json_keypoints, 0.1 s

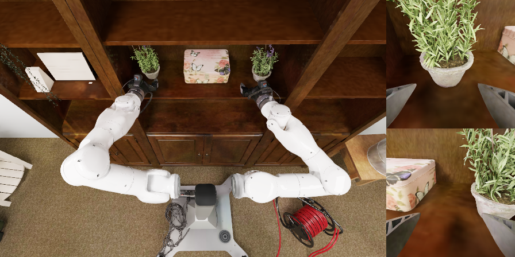R 525 -249 453, 93 19 -31, 19 -98 -1, 86. L 563 294 456, 92 -13 -37, -14 -99 0, 85. Camera -187 41 1264, 49 1 -87, 0 -100 -1
{"right": {"points": [413.3, -271.4, 489.6, 515.2, -197.1, 453.1, 535.6, -301.3, 452.5]}, "left": {"points": [452.7, 309.0, 500.5, 555.9, 241.6, 456.1, 570.5, 345.9, 456.5]}}

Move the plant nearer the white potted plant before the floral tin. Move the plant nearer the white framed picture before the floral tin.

{"right": {"points": [414.4, -304.8, 492.7, 516.4, -232.4, 452.9, 535.1, -337.3, 452.6]}, "left": {"points": [452.6, 309.0, 500.5, 555.8, 241.1, 456.2, 570.5, 346.2, 456.6]}}
